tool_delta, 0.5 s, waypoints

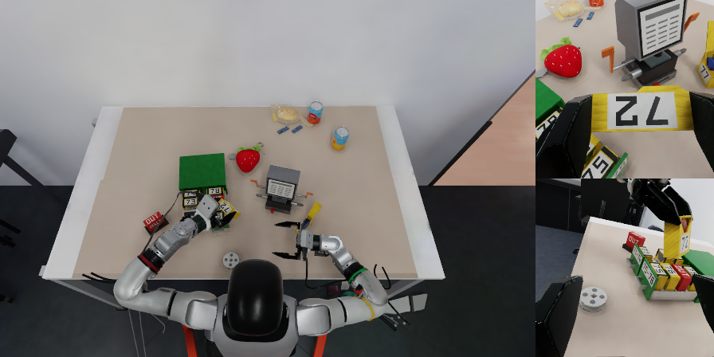R 46 931 336, -99 4 11, 10 -25 96, 79. L -110 907 432, 64 37 67, 72 1 -70, 62. Camera 1107, 2 86 51, 100 -2 0

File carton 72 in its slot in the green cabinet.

R500501500501501500501 L482444500538480473497
